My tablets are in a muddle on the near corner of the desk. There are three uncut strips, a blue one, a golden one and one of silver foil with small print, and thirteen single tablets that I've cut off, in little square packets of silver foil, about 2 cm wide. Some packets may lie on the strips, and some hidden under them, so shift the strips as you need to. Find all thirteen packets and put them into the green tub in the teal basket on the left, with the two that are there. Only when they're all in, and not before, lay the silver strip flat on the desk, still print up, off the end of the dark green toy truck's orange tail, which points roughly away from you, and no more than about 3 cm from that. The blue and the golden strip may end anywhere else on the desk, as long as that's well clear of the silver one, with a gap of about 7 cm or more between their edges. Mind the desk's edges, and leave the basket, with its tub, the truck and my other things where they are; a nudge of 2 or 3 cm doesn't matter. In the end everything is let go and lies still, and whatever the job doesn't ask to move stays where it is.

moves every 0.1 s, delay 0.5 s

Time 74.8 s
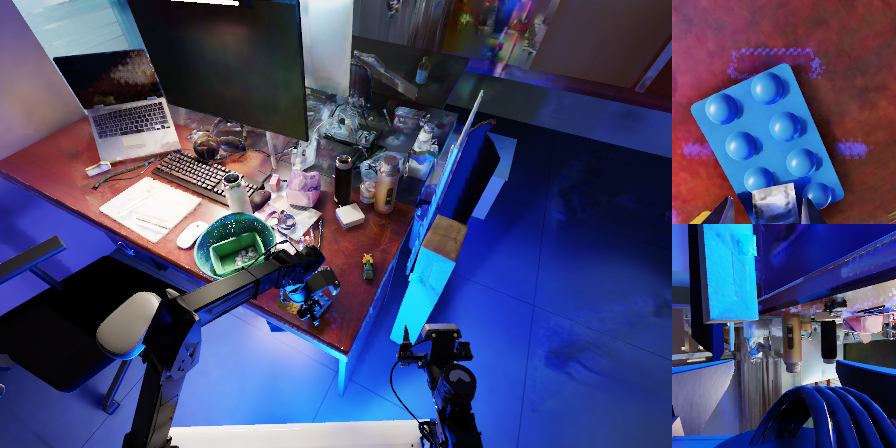C548 R553684328498527596400498498088 L482702351519598509545499411027

L498505499500500502504
L497505499
L497505499
L497505499
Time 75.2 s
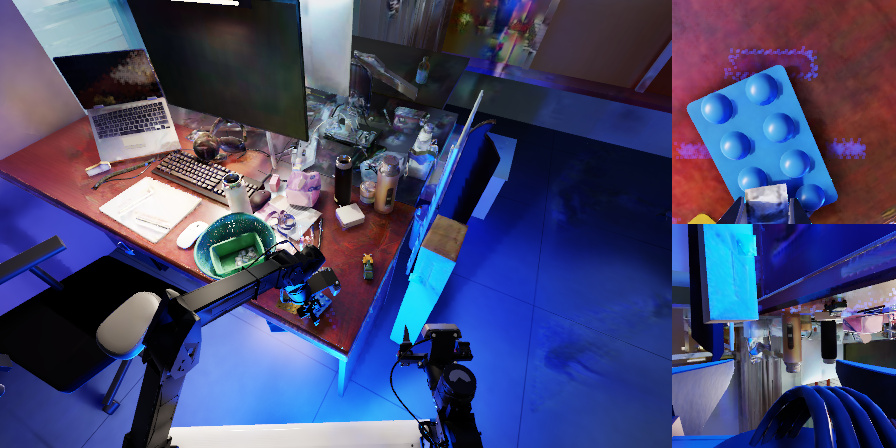C548 R553684328498527596400498498088 L482702351520598508544498410019

L498505499
L498505499
L497505499
L497505499
L496493500
L495482502500500501500
L485461511502496499500
L477443521504491497500
L466437532505485496500
L459443535504481496500
L452456539502478497500
L449462542502476498500
L447477545501475498500
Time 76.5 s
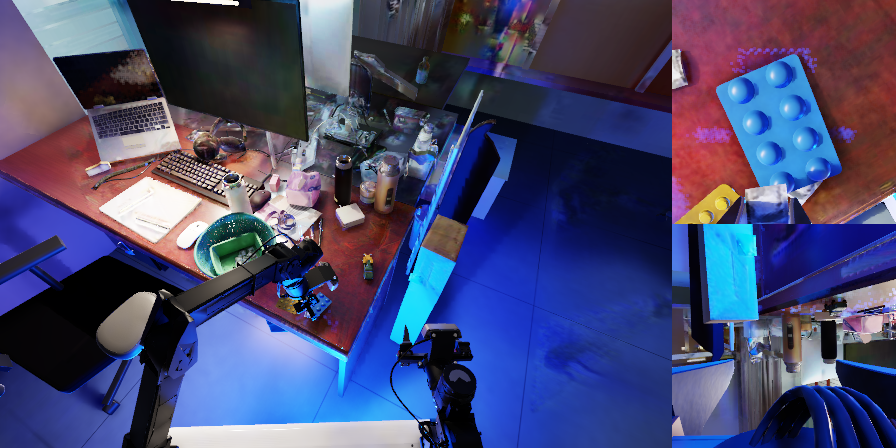C548 R553684328498527596400498498088 L479694354519598509546499411019

L445487545500475498500
L447506544499477499500
L449521541499479499500
L463543531498483499500
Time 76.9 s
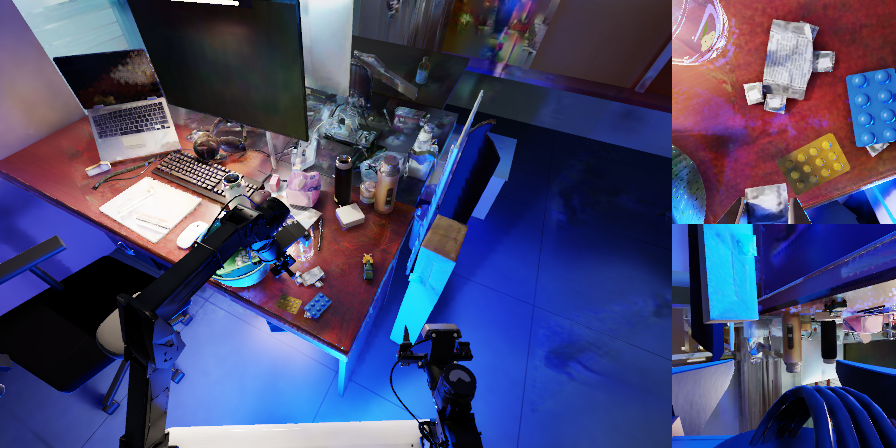C548 R553684328498527596400498498088 L463673370521595521567502425019

L475555524499486499500
L490548515501493499500
L497535510503497499500
L500512507503499499514
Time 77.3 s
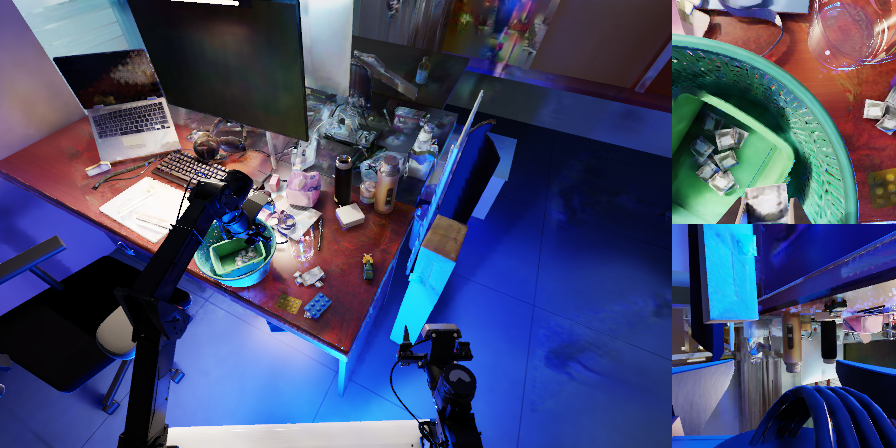C548 R553684328498527596400498498088 L442671388515595527586501449019

L501493506504499499513
L500489505503499499508
L500492503
L500492502
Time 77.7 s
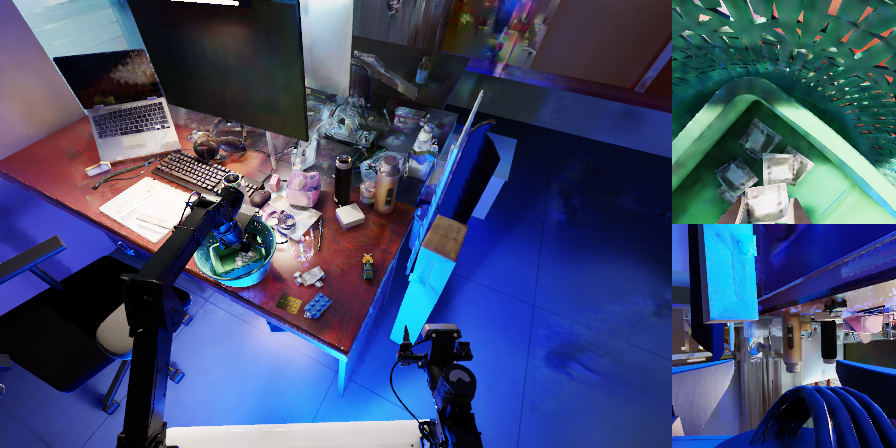C548 R553684328498527596400498498088 L433693393511596524592499462019

L500495501
L500496500
L500496501
L500496501
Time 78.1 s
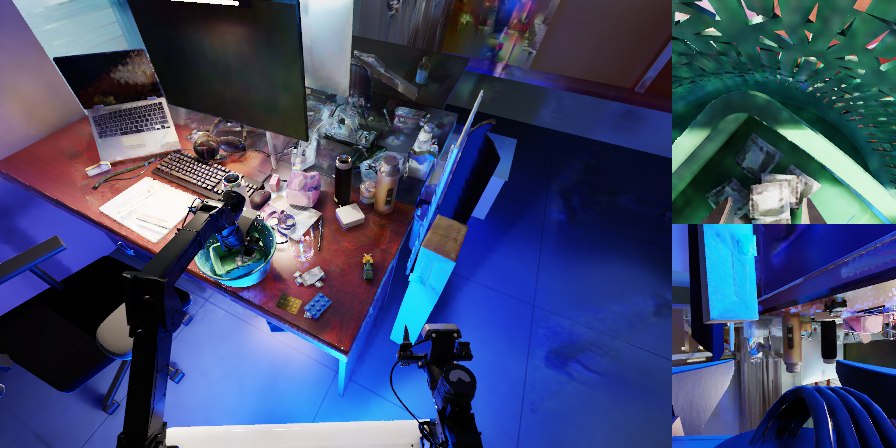C548 R553684328498527596400498498088 L433694395512596526592499462031

L499497501
L499498500
L500498500
hold
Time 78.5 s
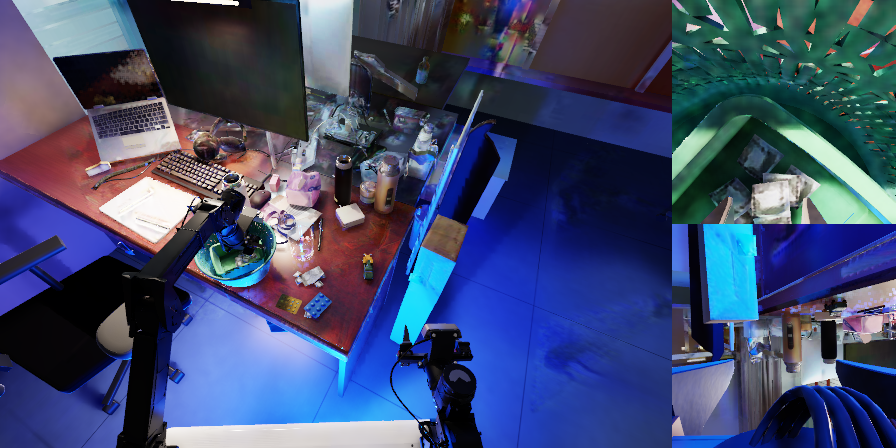C548 R553684328498527596400498498088 L433694395512596526593499462031

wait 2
L501490499
L502481499
L511464493501491499505
L519454486502482497505
L530456479503473495500
L534461478505466493500
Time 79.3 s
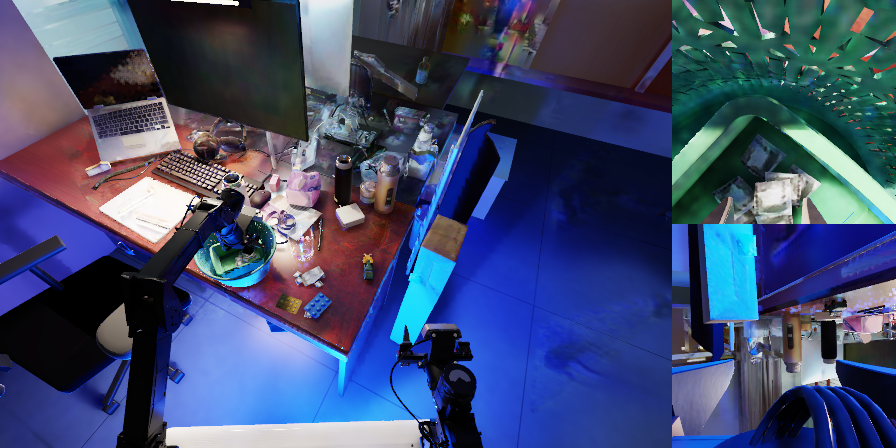C548 R553684328498527596400498498088 L433693395512596527593499463031

L534476478505463493500
L534486477504462493500
L534494479505461492500
L533500479506461492500
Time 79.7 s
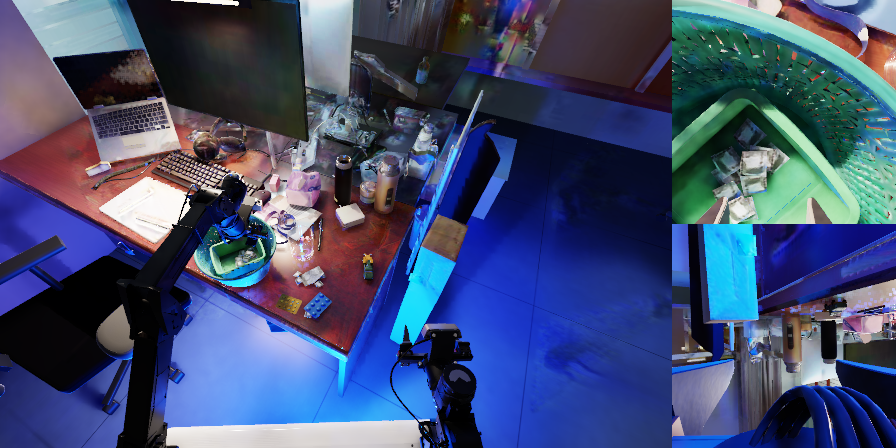C548 R553684328498527596400498498088 L438678393511594532597497476035

L532510480506460493500
L531518482507460493500
L526533484507460493500
L522546486506461494500
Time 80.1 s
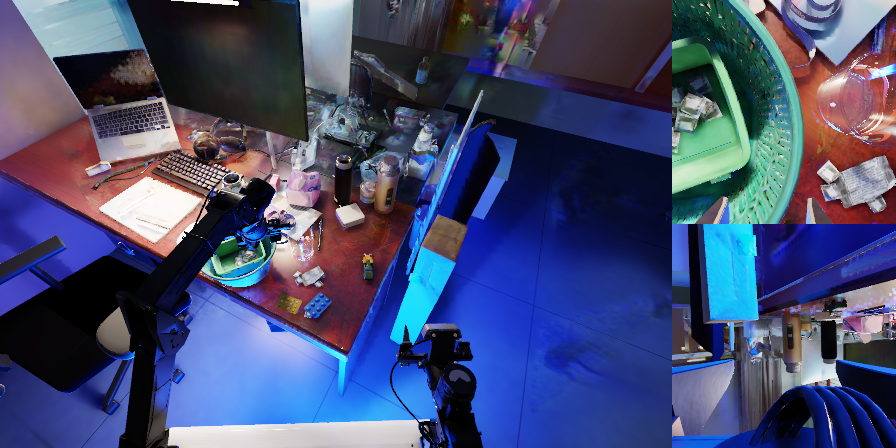C548 R553684328498527596400498498088 L453668383503591541598489518035

L515556491506466494500
L510561495506470495500
L504548500505481498500
L500533502503491500500
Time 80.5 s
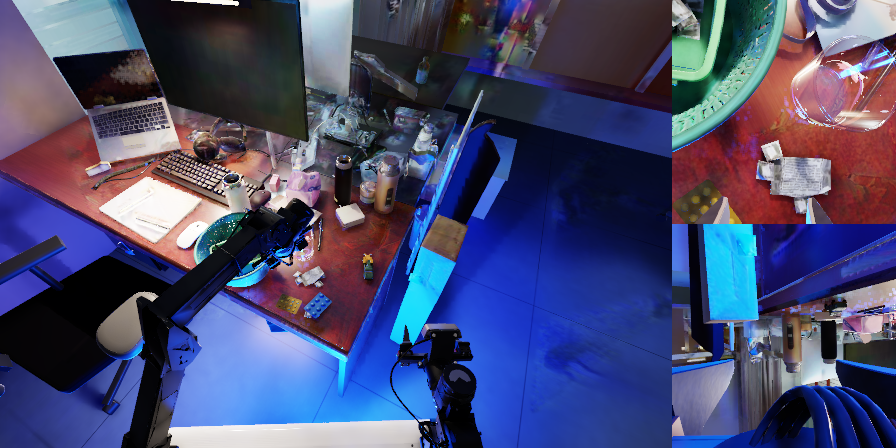C548 R553684328498527596400498498088 L467671374490588546577478559035

L499515503502497501500
L498507503
L497504502
L496504502501500503500
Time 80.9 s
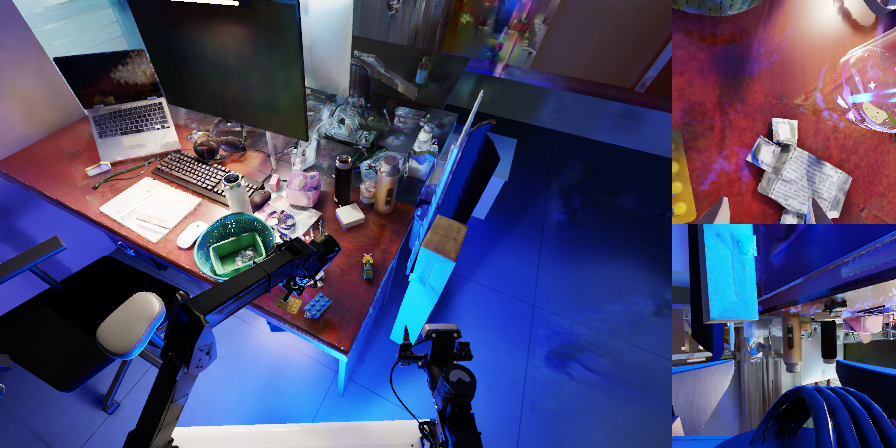C548 R553684328498527596400498498088 L473692369478587544547470583035

L496504501501500503500
L496504501501500503500
L497503501
L498502501
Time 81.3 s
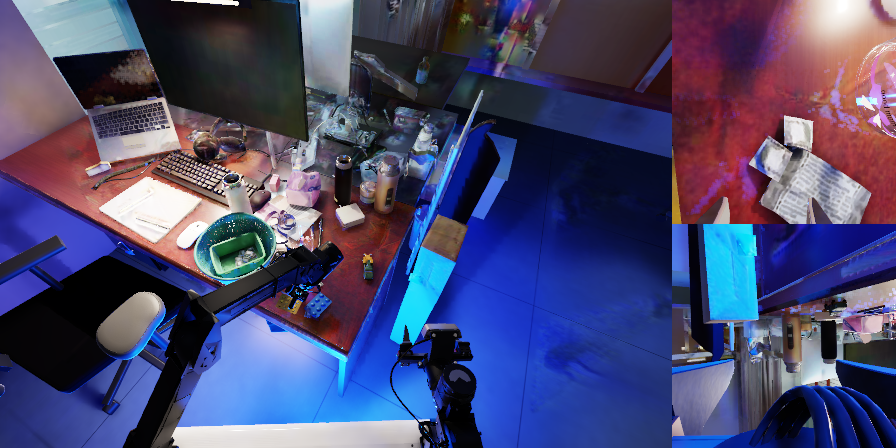C548 R553684328498527596400498498088 L474697369478587544543468584035

hold
hold
hold
L501497500500505502500
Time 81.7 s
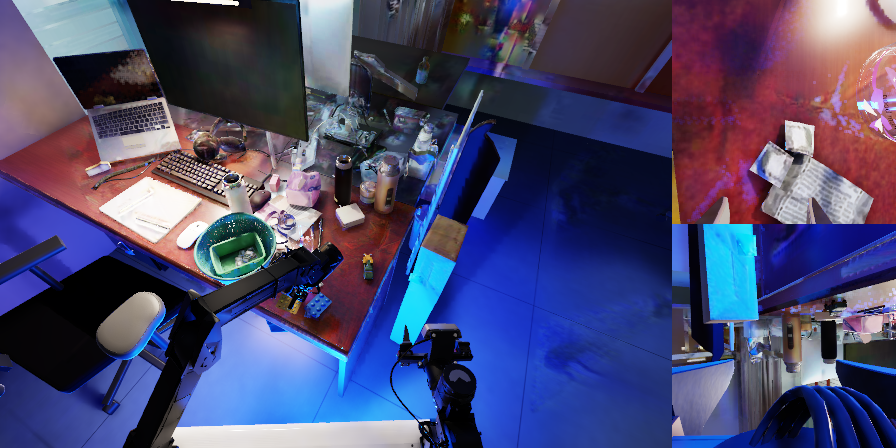C548 R553684328498527596400498498088 L473697370477586545543468584035

L502494499500509503500
L502492500500520507500
L503488501500530510500
L504487502500536512500
L504489502500539512500
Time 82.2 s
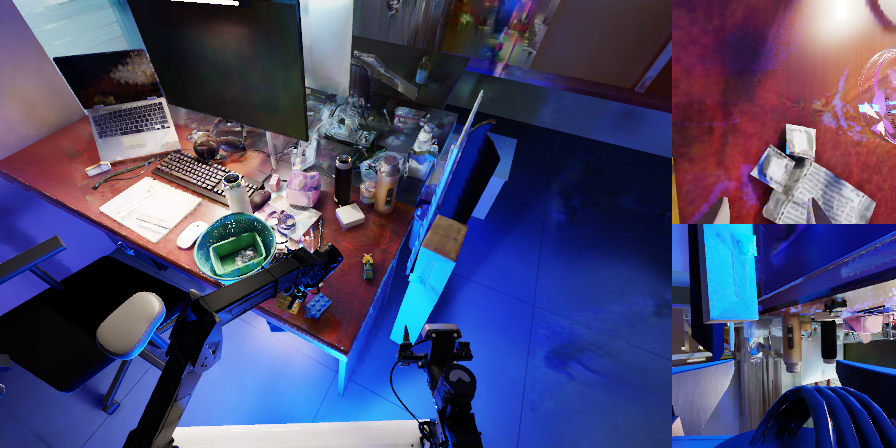C548 R553684328498527596400498498088 L473698370476586545544468584035

L505490502500540512500
L505490503500540512500
L505491503500540512500
L504492502500540512500
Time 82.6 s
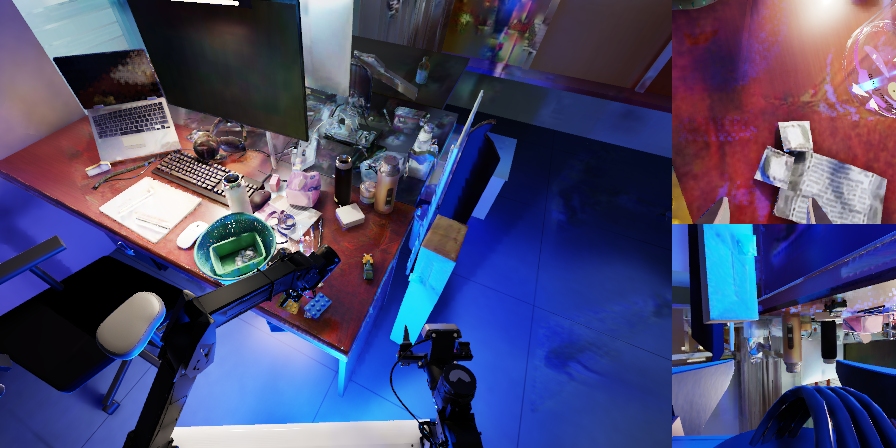C548 R553684328498527596400498498088 L473697370480584550568476569035

L503492503500540512500
L503492503500541512500
L503494503500541512500
L503495502500541512500
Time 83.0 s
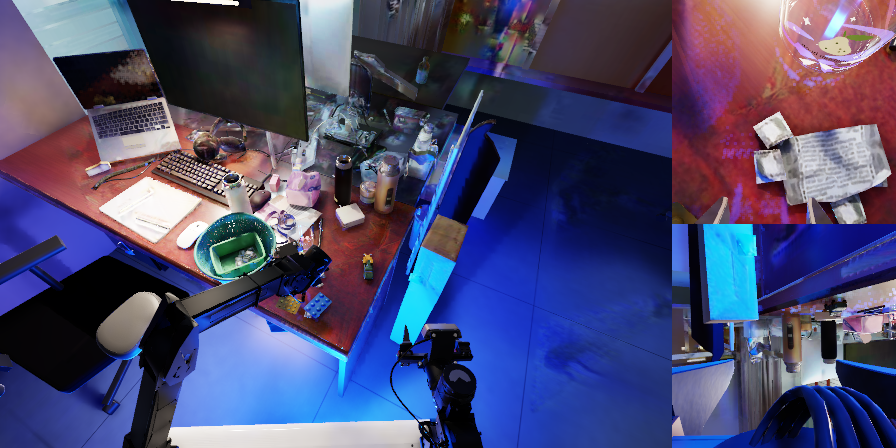C548 R553684328498527596400498498088 L473695370490583554593489534035

L504497501500541512500
L504498501500541511500
L504498500500541511500
L503498500500540512500
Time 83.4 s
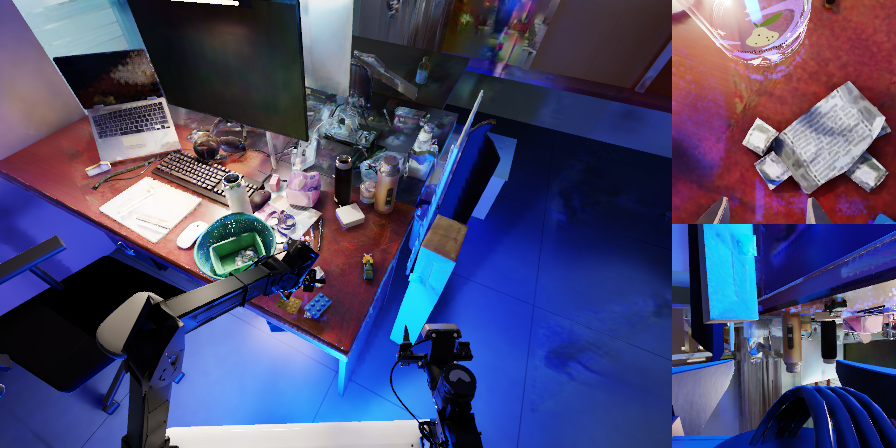C548 R553684328498527596400498498088 L472694371505585553598507480035

L504501499499541512500
L504504498498541512500
L503505497498540512500
L503504497499539511500
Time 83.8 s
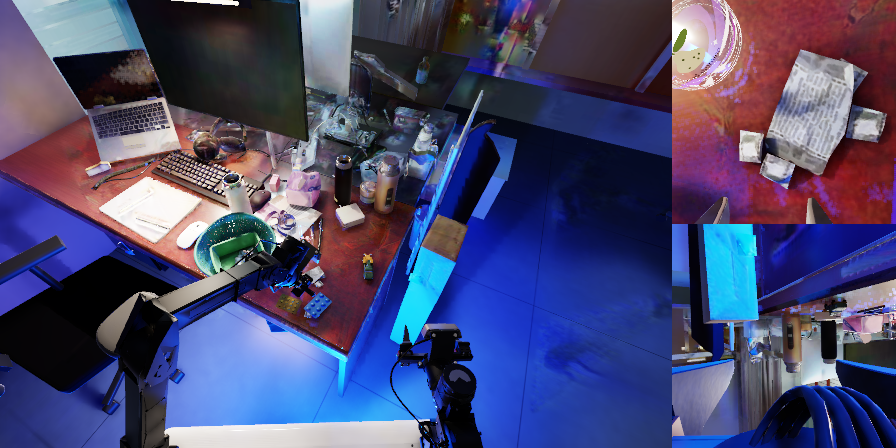C548 R553684328498527596400498498088 L472694371516587546574521435035

L504505496499530508500
L504506497499521504500
L505503497499511501500
L505500498499505499500
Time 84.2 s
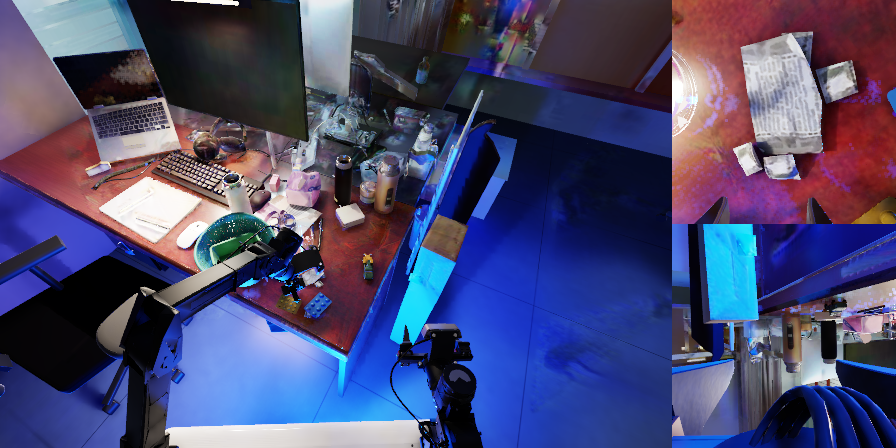C548 R553684328498527596400498498088 L471695372521591535530528409035

L505497499499502497500
L505498499499501497500
L505498499499501497500
L505498499499501497500
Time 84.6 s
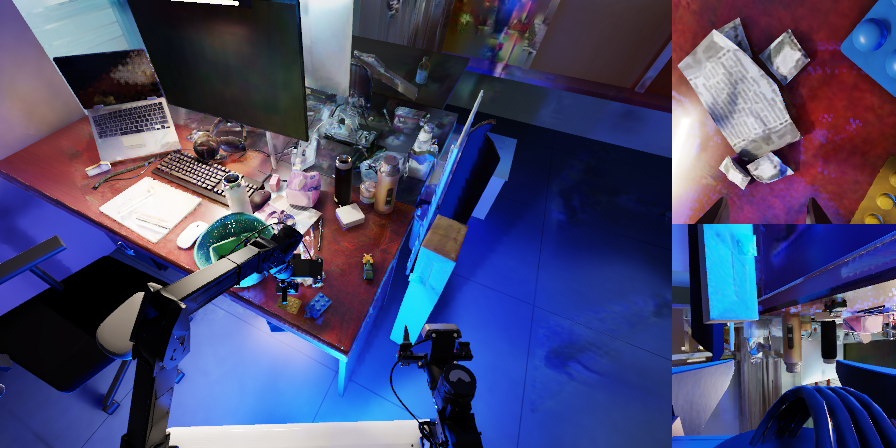C548 R553684328498527596400498498088 L471698371520594527495528404035

L504498499
L503499499
hold
hold
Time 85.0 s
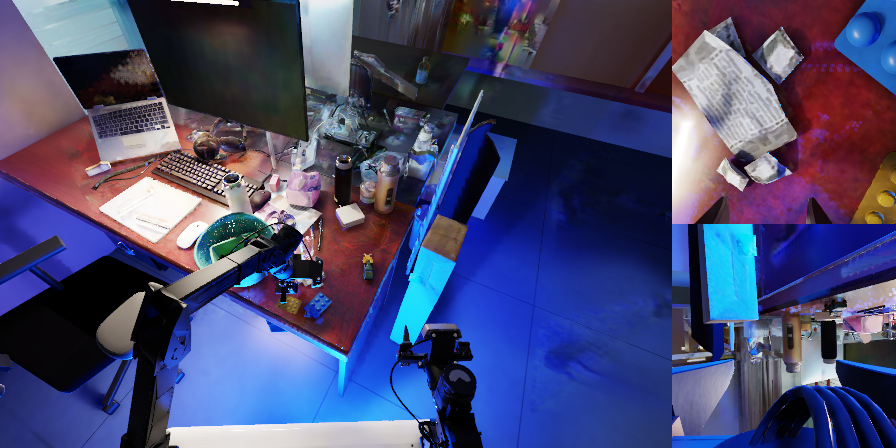C548 R553684328498527596400498498088 L471698371520594526493528404035

hold
L500497500500495499500
L500495500501491497500
L500493501502479494500
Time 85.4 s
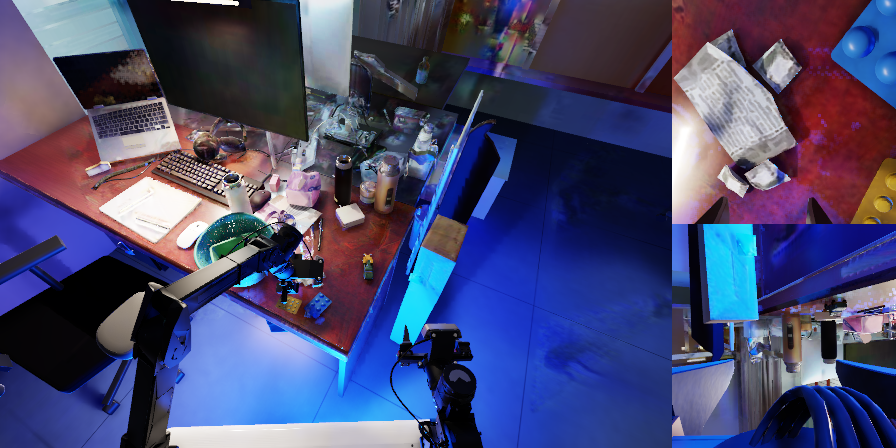C548 R553684328498527596400498498088 L472698371522594525493527404035

L500491503503469491500
L501490504504463489500
L500491505504461489500
L499491505504461489500
L499491506504460488500
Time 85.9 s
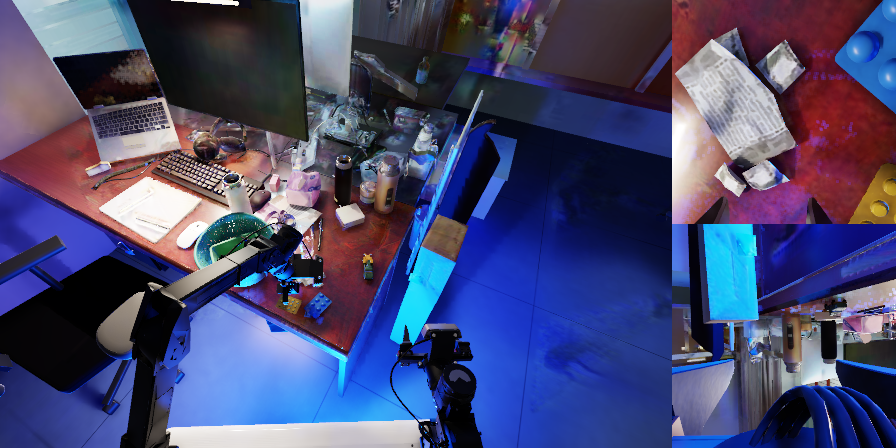C548 R553684328498527596400498498088 L472698371523594526501527404035

L499493506504460488500
L499493506504460488500
L498496506504460489500
L498498507504459489500
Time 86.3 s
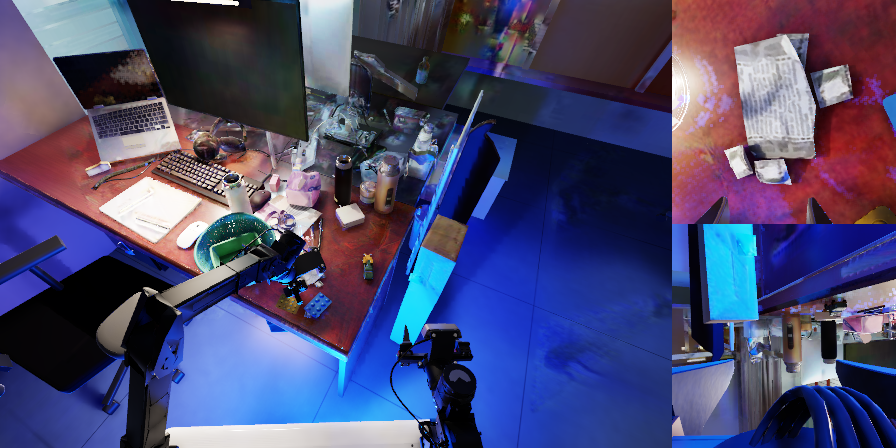C548 R553684328498527596400498498088 L472696371518590539544527415035

L497502505504459489500
L496502503504460489500
L496501503504460490500
L495502503503459490500
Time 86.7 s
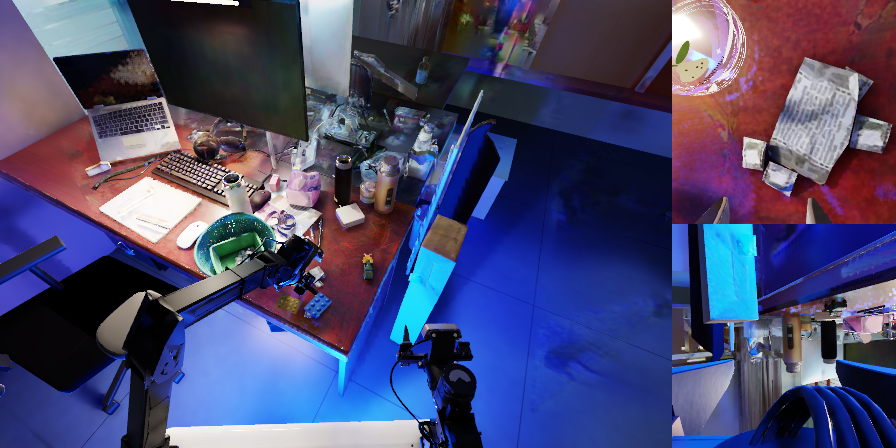C548 R553684328498527596400498498088 L473695372511587548578522442035

L494503502503460490500
L493504501503462491500
L494504501503471494500
L494505500503480497500
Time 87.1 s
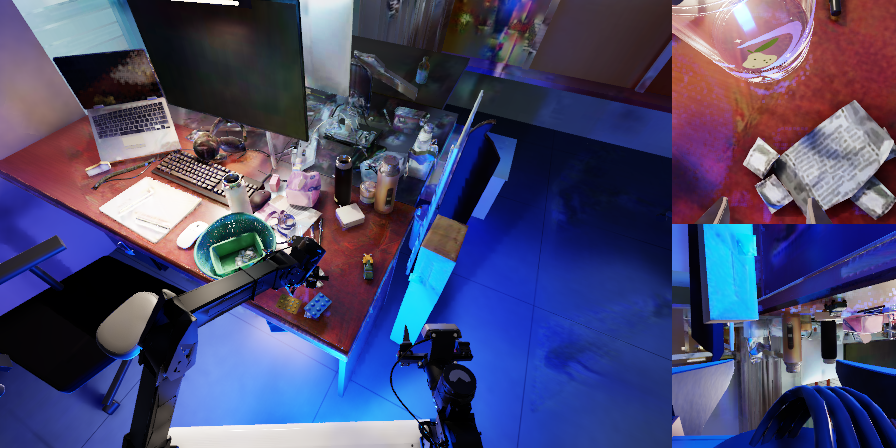C548 R553684328498527596400498498088 L473695374496584553599510493035

L495502500502490500500
L496499501502496501500
L496497501502498502500
L496498501502498502500
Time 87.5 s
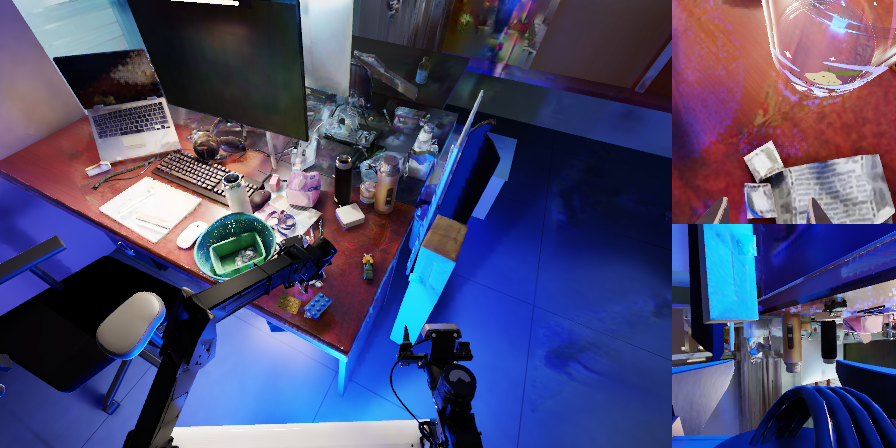C548 R553684328498527596400498498088 L473696375482585550592497538035

L496498501502499502500
L496498502502499503500
L497498501
L499498501
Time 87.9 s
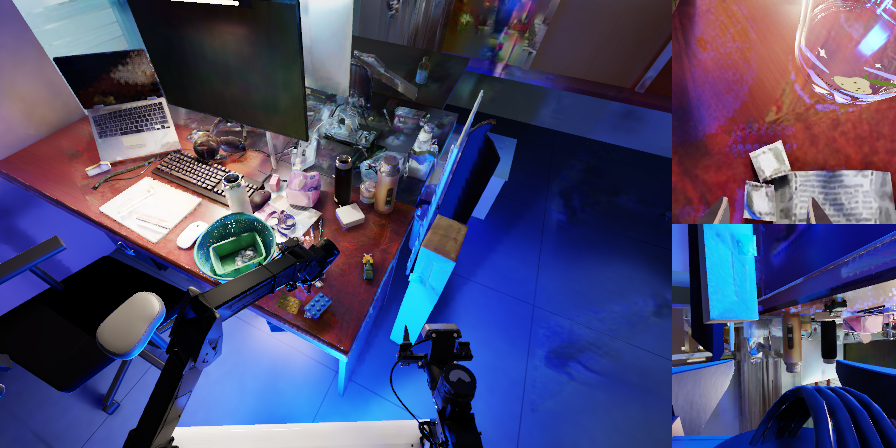C548 R553684328498527596400498498088 L473698375479585548587494549035

hold
hold
hold
hold
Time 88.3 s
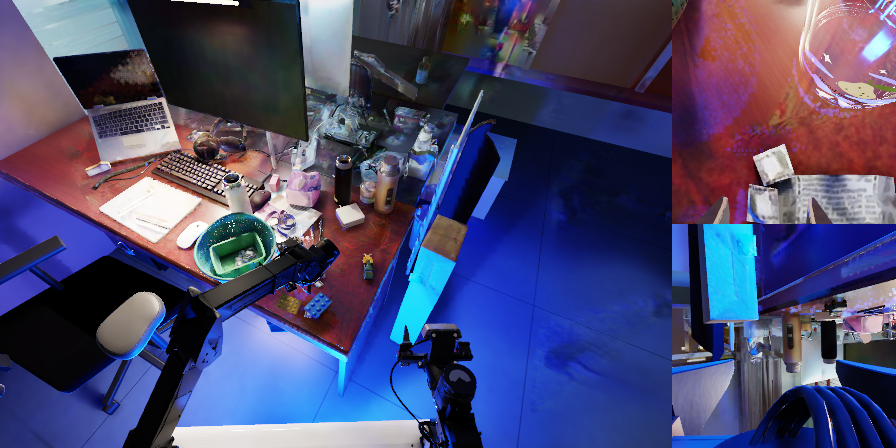C548 R553684328498527596400498498088 L472698375477584549587495549035

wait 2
L499503501501499500500
L499505503503498501500
L499507504504497502500
L499507504505497502500
L498507504504497502500
L498507505504497502500
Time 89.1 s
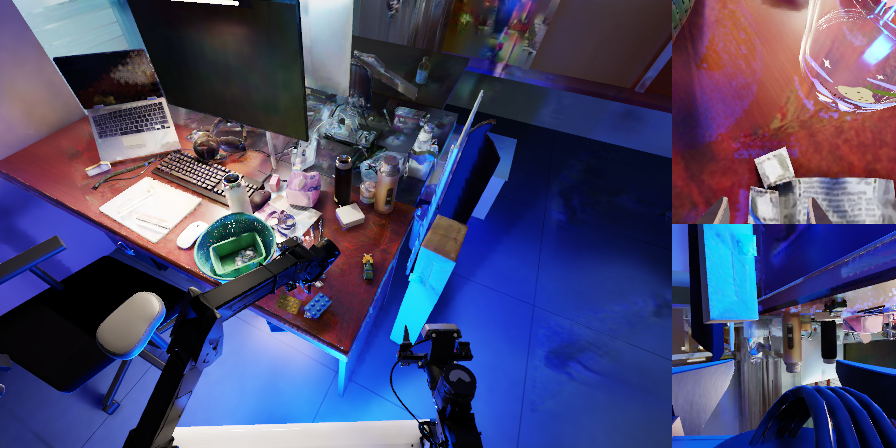C548 R553684328498527596400498498088 L472697375476583550587495550035

L498507505505497502500
L499506505505497502500
L499506504503498501500
L498506504
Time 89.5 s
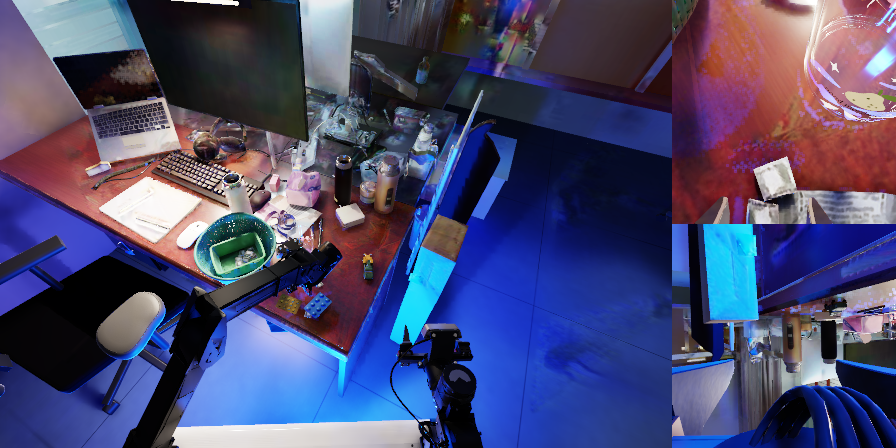C548 R553684328498527596400498498088 L471700376472580553585495552035

L498505505
L497506506
L496507505
L497507505
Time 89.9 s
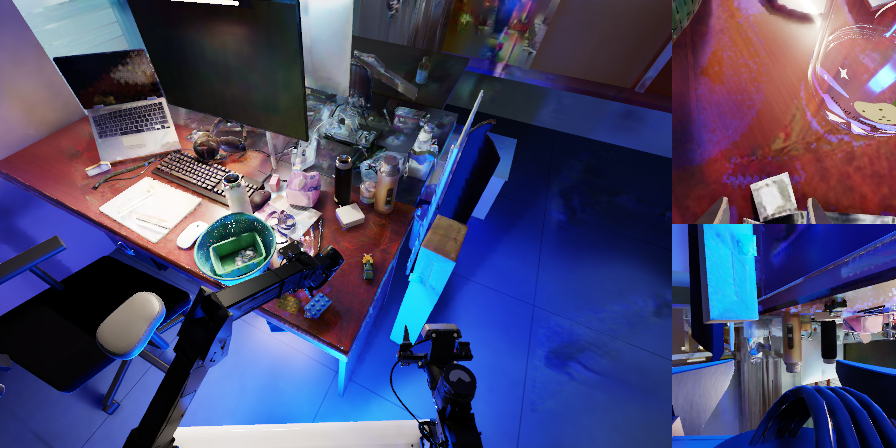C548 R553684328498527596400498498088 L471702378468577555584495555035

L497509502
L497512499
L498512497
L499511496496501499477
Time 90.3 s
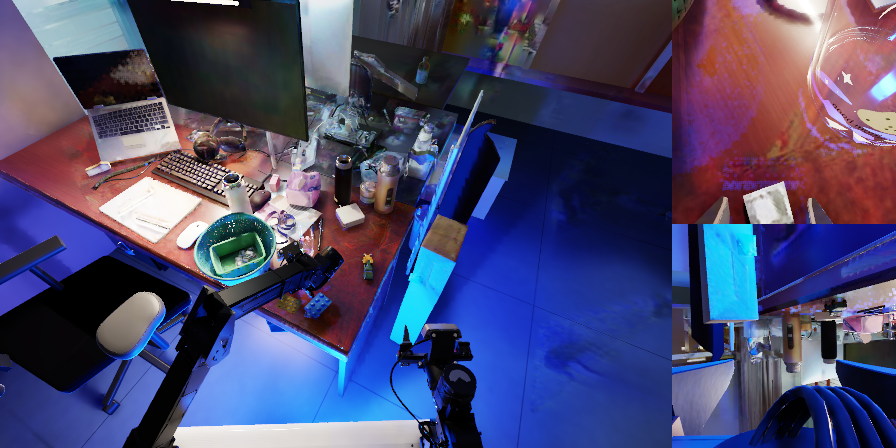C548 R553684328498527596400498498088 L470704379468576556583494555035

L499511496495501498477
L501511496495501497487
L502511496496501497492
L502511496495502497492
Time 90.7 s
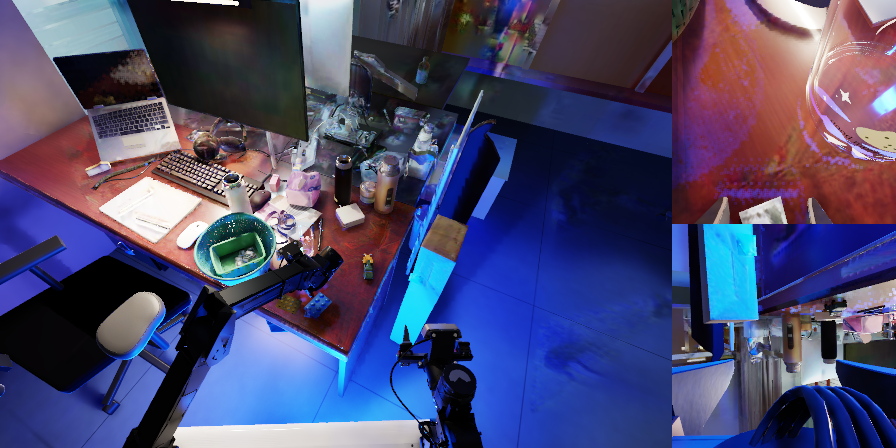C548 R553684328498527596400498498088 L470704381466573559583493555035

L502511496495502497492
L502511496495501497490
L502511496495501497490
L502511496495501497490
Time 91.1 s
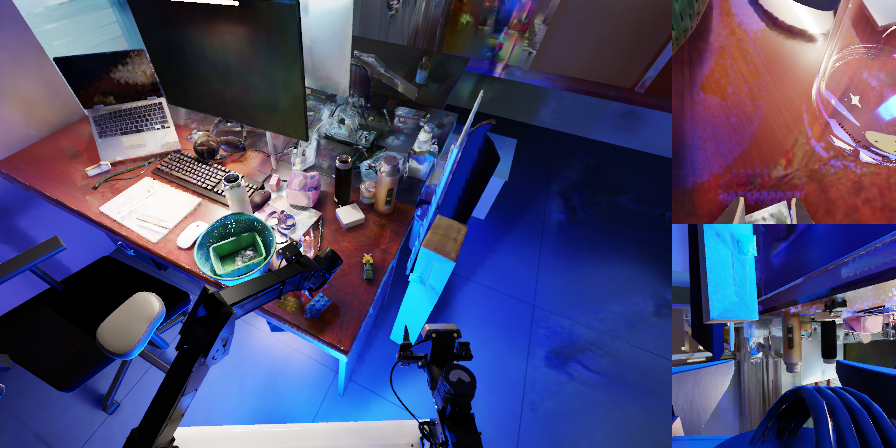C548 R553684328498527596400498498088 L469704381465573559583494556021

L502511496495501497490
L502510496495501497490
L502510496495501497490
L502510496496501497490
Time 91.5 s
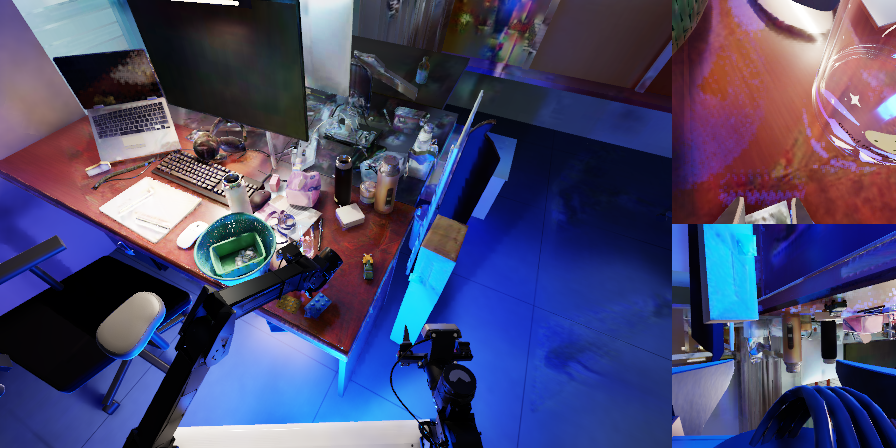C548 R553684328498527596400498498088 L469704381465573559583494556021

L502510496496501498490
L505500495496501498490
L507490495496501498490
L509465494494503498490
L508441495495504499490
L496429496493507499490
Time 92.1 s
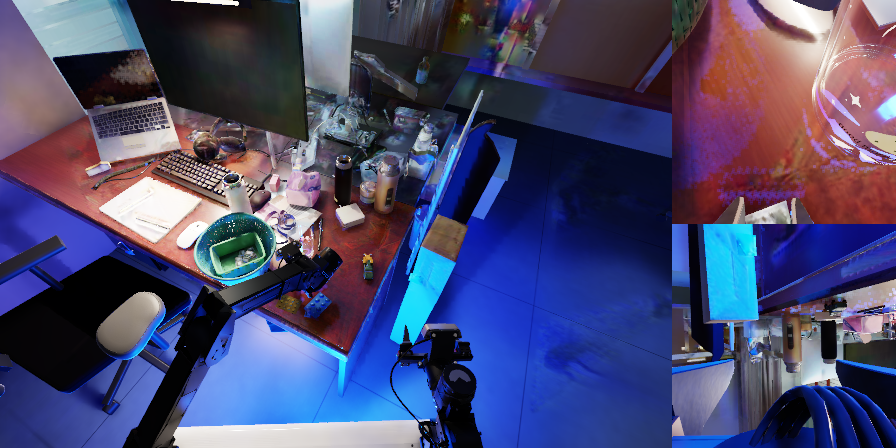C548 R553684328498527596400498498088 L469704381466573559583494556021

L484429495490509500490
L463441499488511499490
L446455501487512500490
L435479505486513499490
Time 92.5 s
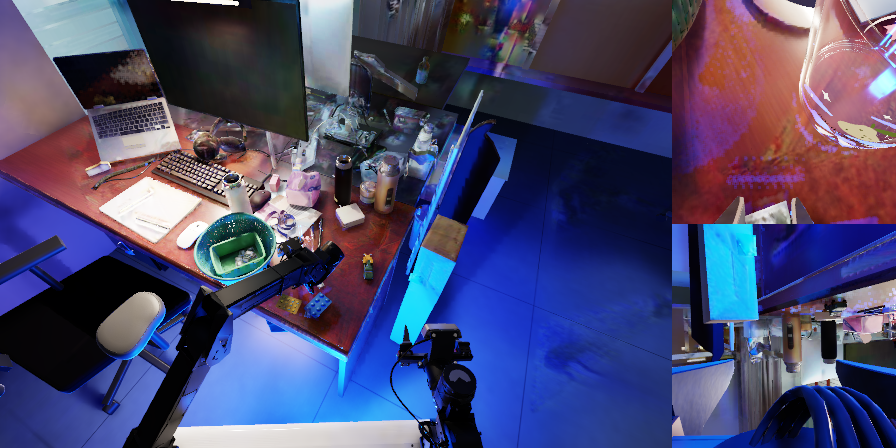C548 R553684328498527596400498498088 L472697380469578555584495554020

L432492506487514498490
L435510508489513498490
L440523509491513498490
L452537508494512497490
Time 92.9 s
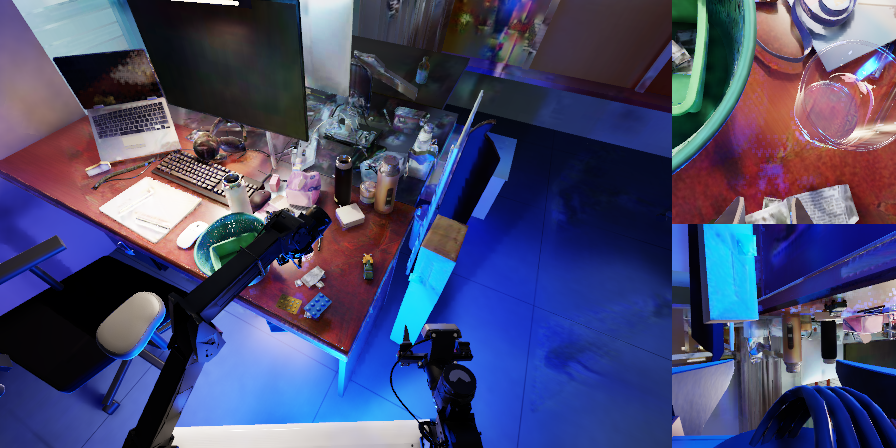C548 R553684328498527596400498498088 L464673380478585548589497546020

L462544509496510497490
L480538509500506498490
L494530507503504499490
L502512505503503499514
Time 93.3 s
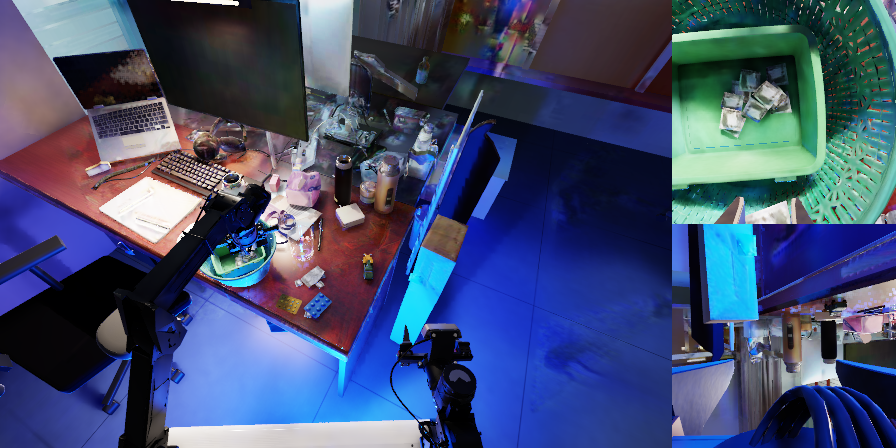C548 R553684328498527596400498498088 L437674382486593533594502534020

L502495505503502499511
L502491504503501500507
L501493503
L501494502
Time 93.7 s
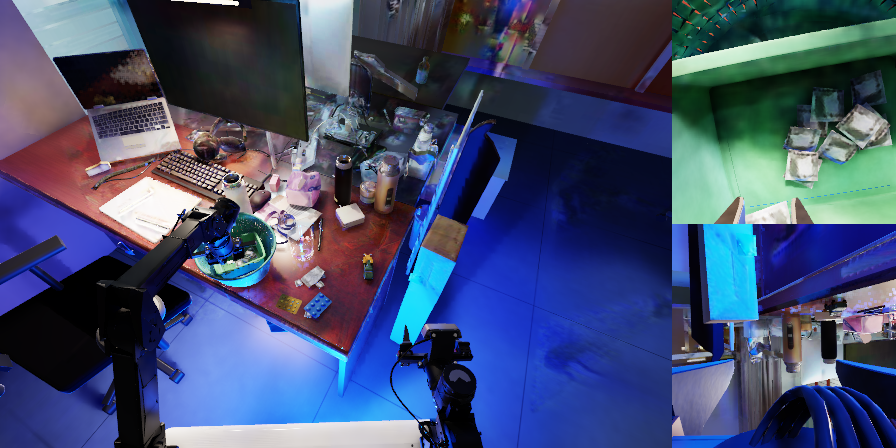C548 R553684328498527596400498498088 L423691383491596526596502527020

L500494502
L500494502
L500495502
L500495501
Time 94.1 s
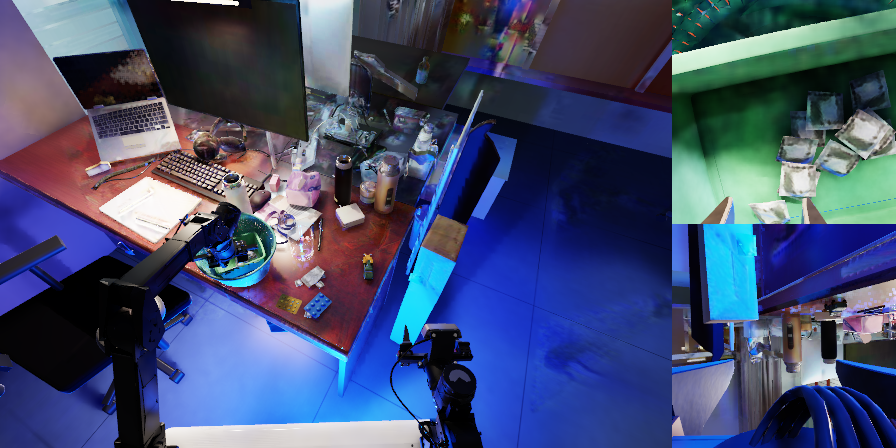C548 R553684328498527596400498498088 L423693383492596527597501525031

L500496501
L500498501
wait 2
L503490499
L507480499
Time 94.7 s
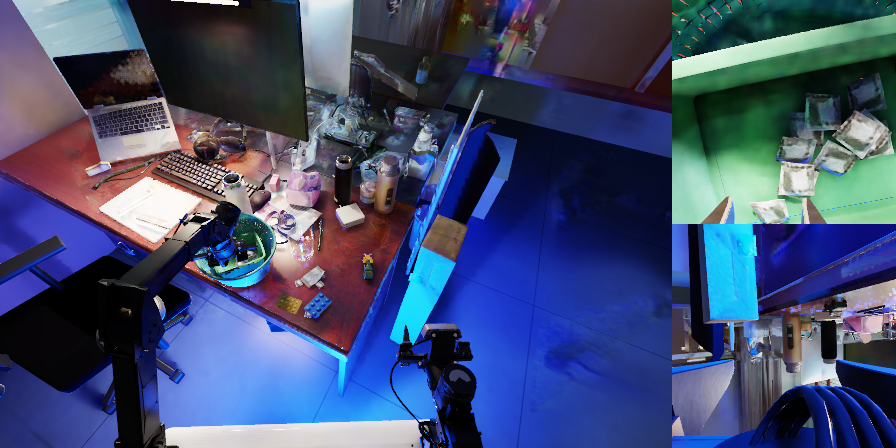C548 R553684328498527596400498498088 L423692384492596528597501525031

L519462495501498500506
L529451490502497501506
L544456484503495502500
L553467480503492503500
L560489479504490503500
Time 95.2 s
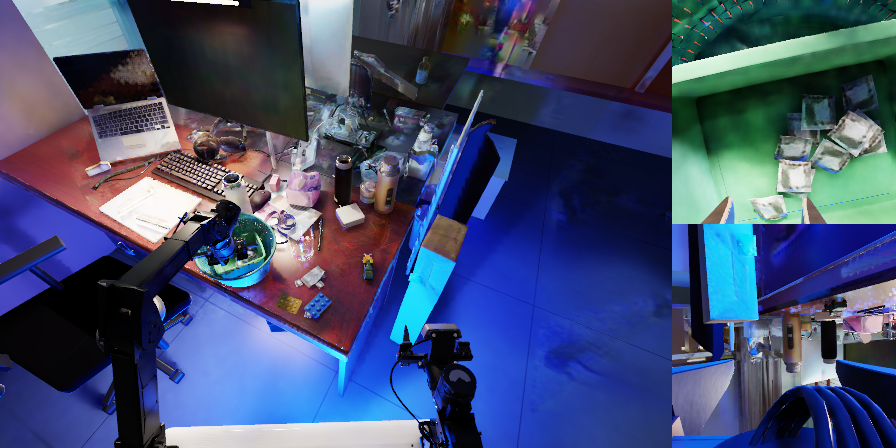C548 R553684328498527596400498498088 L424690384492595529597501524031

L562505478504489504500
L561519481506488504500
L558527483507488504500
L554536486507488503500
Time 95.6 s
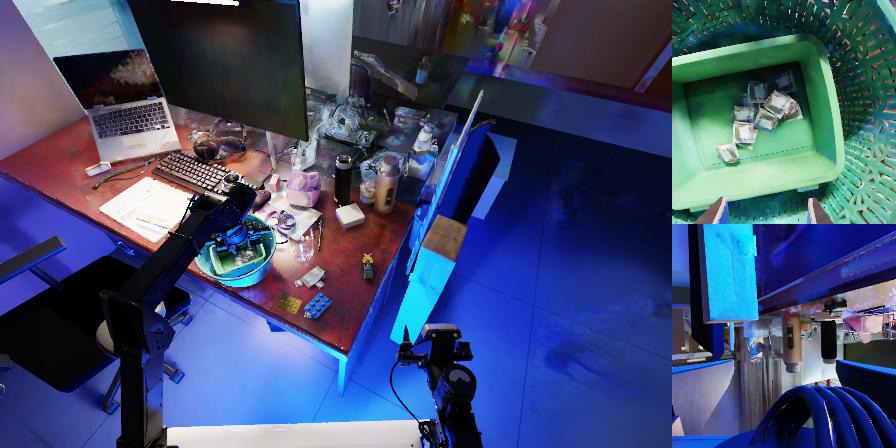C548 R553684328498527596400498498088 L438670382490593536596500526036

L550543487507489503500
L542550489505491503500
L536554491505492502500
L521544495503495501500
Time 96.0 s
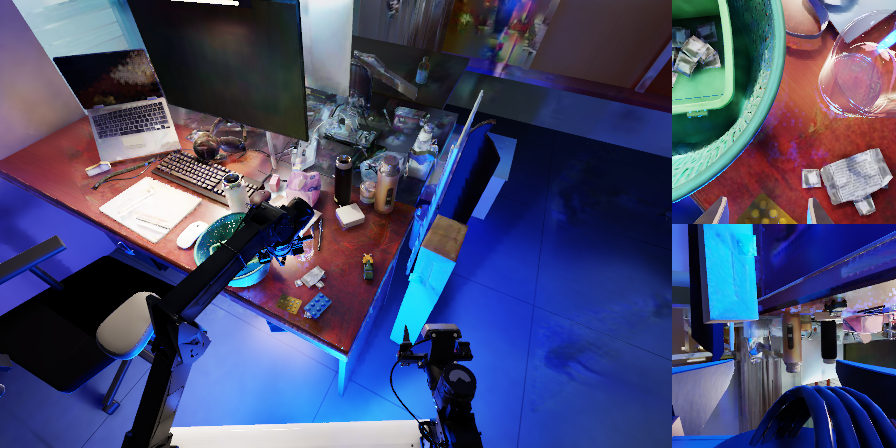C548 R553684328498527596400498498088 L464671374482589542594502535036

L509532499502497501500
L501515503502497500500
L499508502
L497505501
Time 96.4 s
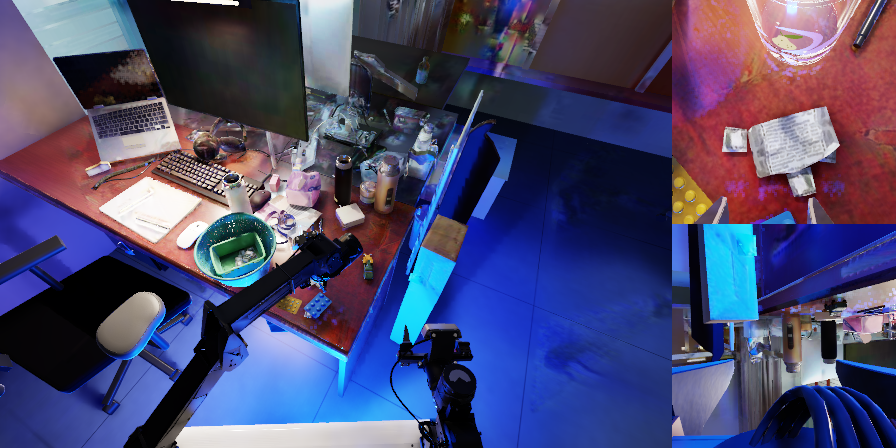C548 R553684328498527596400498498088 L485688369475585546590503544036

L497504500
L497504500
L497503500
L498503500
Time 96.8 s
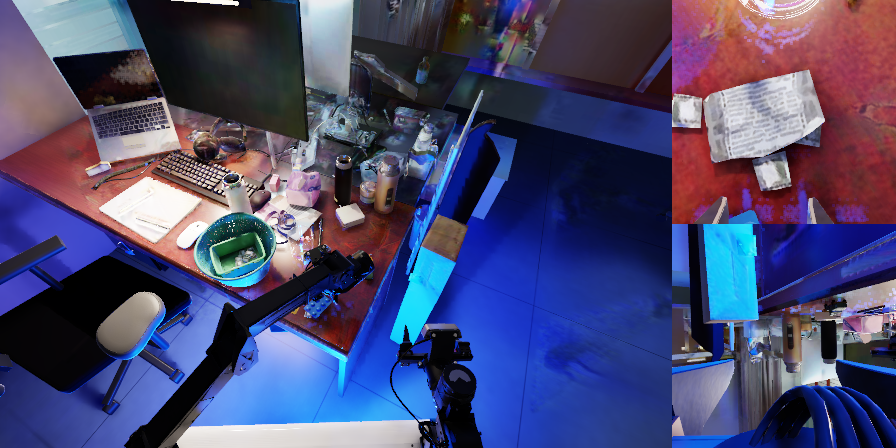C548 R553684328498527596400498498088 L489698368474584547588501547036

L498503500
L498502500
hold
hold
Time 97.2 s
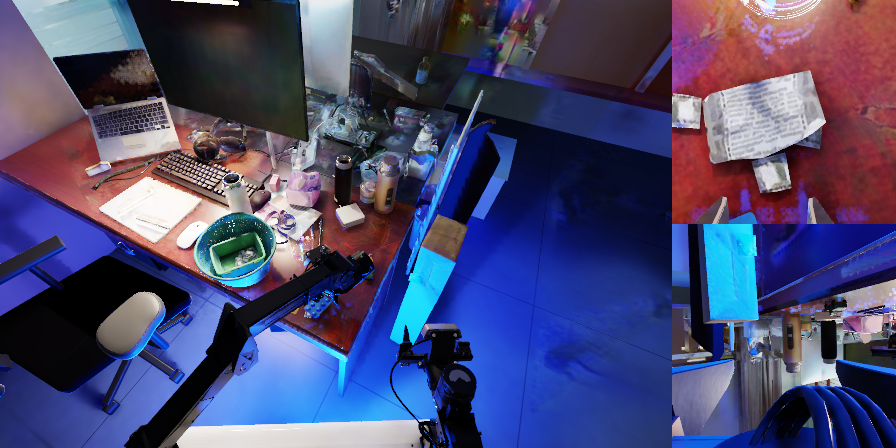C548 R553684328498527596400498498088 L489698368474584548588501547036

hold
hold
L500503501501500501500
L500506502503500502500
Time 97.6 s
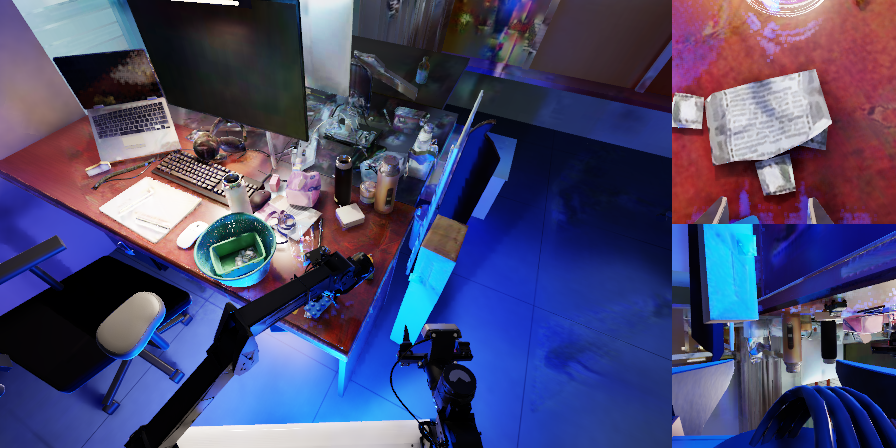C548 R553684328498527596400498498088 L489699368472584547588502548036

L501508502504500502500
L502508502504500501500
L502506503
L501504504
L500503505
L498504505
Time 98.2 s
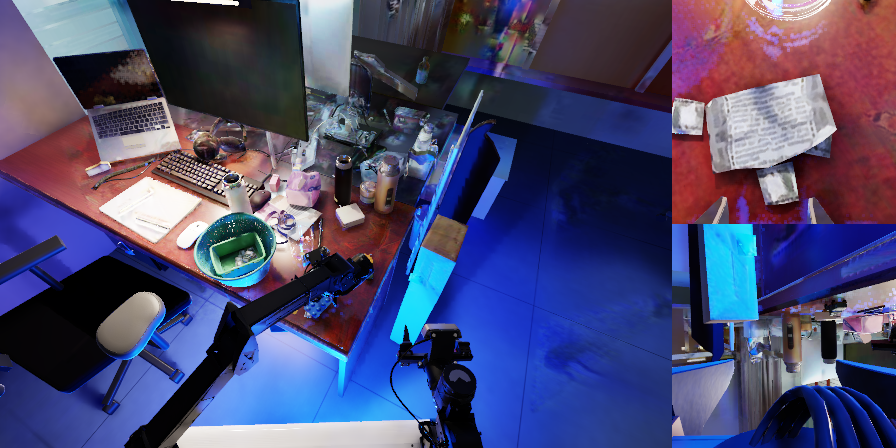C548 R553684328498527596400498498088 L488700368471583548588503548036

L498503503
L498505499
L497508497
L498508497
